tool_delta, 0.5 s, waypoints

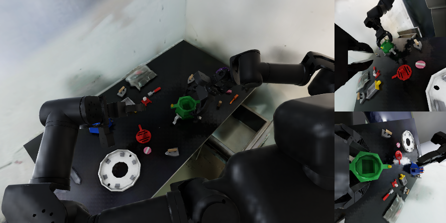R 91 709 495, -67 73 -14, -21 -1 98, 94. L -104 619 433, 66 56 50, -74 59 32, 23. Camera 767, 1 83 56, 100 -1 0

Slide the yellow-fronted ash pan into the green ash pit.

R494498426497502503500 L500504502497503497501
